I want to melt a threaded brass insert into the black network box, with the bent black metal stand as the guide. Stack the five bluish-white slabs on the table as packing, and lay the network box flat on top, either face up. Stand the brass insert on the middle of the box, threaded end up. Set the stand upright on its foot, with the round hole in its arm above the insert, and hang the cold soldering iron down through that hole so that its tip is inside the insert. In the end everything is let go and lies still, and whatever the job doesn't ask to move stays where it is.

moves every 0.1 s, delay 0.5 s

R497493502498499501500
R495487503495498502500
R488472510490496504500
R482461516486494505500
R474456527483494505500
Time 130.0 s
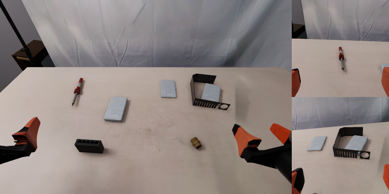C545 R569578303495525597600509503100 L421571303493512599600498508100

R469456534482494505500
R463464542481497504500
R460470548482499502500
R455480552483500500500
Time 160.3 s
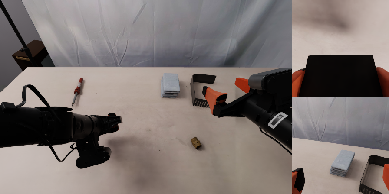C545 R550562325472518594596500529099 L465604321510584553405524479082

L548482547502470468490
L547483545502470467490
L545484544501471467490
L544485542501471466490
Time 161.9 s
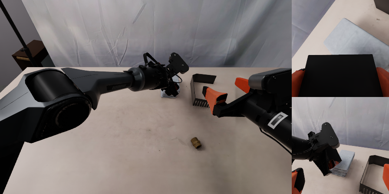C545 R550562325472518594596500529099 L523598378524559577567547443082

L510486506501494488490
L507483503502498494490
L505483501503500497490
L504483500503500498490
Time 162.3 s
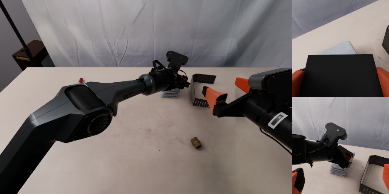C545 R550562325472518594596500529099 L531601387525553581592514462082

L504484500503500498490
L505484500502501498490
L504485500
L503486500
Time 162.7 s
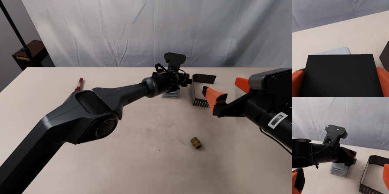C545 R550562325472518594596500529099 L533602389525551582595502470082

L502490500
L501493500
L501497500
L500499500
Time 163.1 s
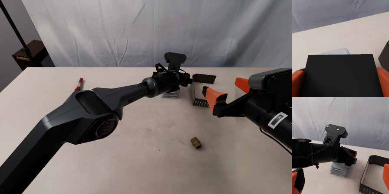C545 R550562325472518594596500529099 L533601389525550583595502470082

hold
hold
hold
L500503499
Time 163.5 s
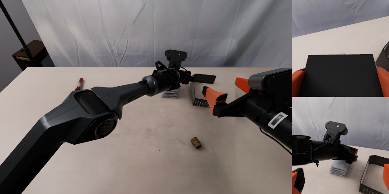C545 R550562325472518594596500529099 L534598389526549583595501470082

L501506499
L501512498
L501518498
L501522498
L501523498499500501490
L502522498
L502520498
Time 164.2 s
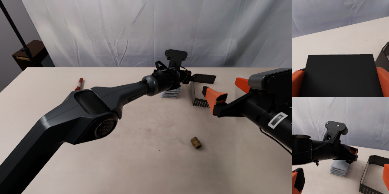C545 R550562325472518594596500529099 L534598389526549583595501470082

L501516498
L501512499
L501510499
L501511499
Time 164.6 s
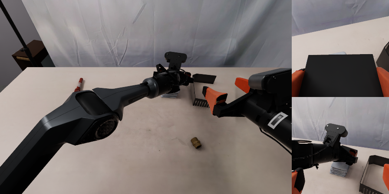C545 R550562325472518594596500529099 L534600389526548584596500471082

L501511499
L501509499
L501507499
L500504499
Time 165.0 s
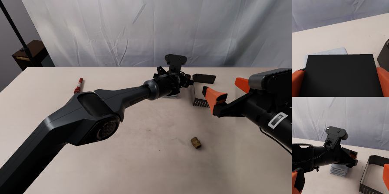C545 R550562325472518594596500529099 L534602389525548584596501471082

hold
hold
hold
hold
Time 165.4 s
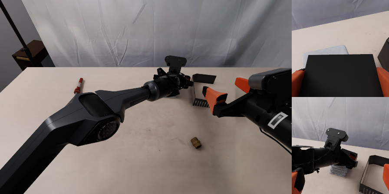C545 R550562325472518594596500529099 L534604389525549584596501470082

L500500500500500500519
L500500500500500500519
L500500500500500500515
hold
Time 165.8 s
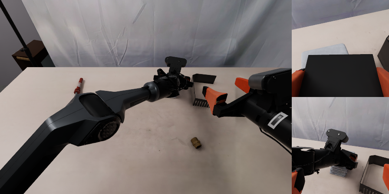C545 R550562325472518594596500529099 L534605388526549583595501470082

hold
hold
hold
L499495497
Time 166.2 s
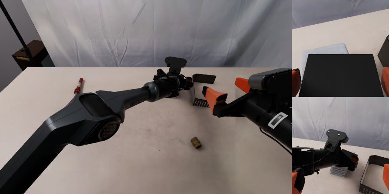C545 R550562325472518594596500529099 L534605388526549583595501470099

L497490493
R501505503496500499500 L492477486
R501510506492501498500 L489463481500501500500
R501523511483502495500 L477449478499503499500
R502535517474504491500 L468442478498505499500
R501547516466504488500 L457441476498507498500
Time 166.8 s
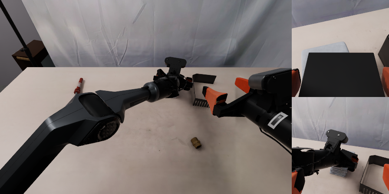C545 R550562325472518594596500529099 L534605388525550583595502470099

R500553513462503487500 L447443477498507498500
R498554505460502487500 L441448473499506498500
R496554498459501487500 L441452468500506497500
R494551489459500487500 L442458461502506496500
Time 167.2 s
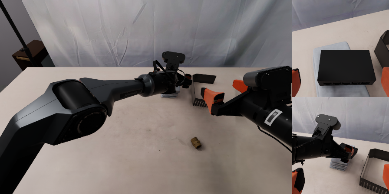C545 R550566327474529592596501527099 L529594381527551582595501468099

R494547483459499487500 L443462458503506496500
R493543477459498487460 L443468454505505496500
R493539473458498488460 L443472452506504496500
R493532470460497489471 L443479449508502495500
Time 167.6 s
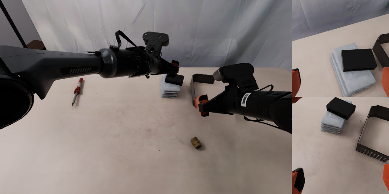C545 R550584330483568571597498525099 L513575371534552578592498461099

R493526468462497489490 L442483448510501495500
R494517473470497492500 L442490448512498495500
R496511479477498494500 L441495448514497495500
R499505487487499496500 L444503450515494497500
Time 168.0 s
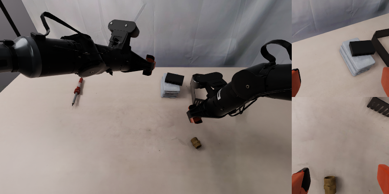C545 R547599325495594533596496528075 L493562356541548577589496455099

R500502493493499498500 L446507452516492497500
R501500496496500499500 L457508464513492499500
R501500498 L468507475511493499500
R501500498 L482502488507496499500
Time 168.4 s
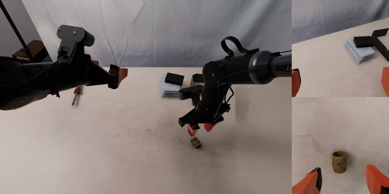C545 R545607316504600496594497533056 L473557337544538581589495454099

R501500498 L491499496504498499500
R501500498 L496497501
L498497502
L498498501
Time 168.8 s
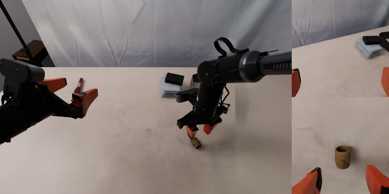C545 R544608314506599489594498534056 L457560321540524588591500459099

L498498501
L499499501
hold
hold
